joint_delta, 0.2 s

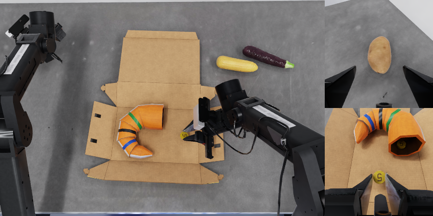R joints 20 107 64 -29 -42 -62, 315 -69 44, -1 70 -71, 100 -2 -3, 21. L joints 3 136 116 -30 -26 -44, 599 396 70, 54 45 -71, 76 -62 19, 85. Camera -15 -15 848, 46 2 -89, 2 -100 -1

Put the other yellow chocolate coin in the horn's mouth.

R476548491633392534479 L500500500500500500501
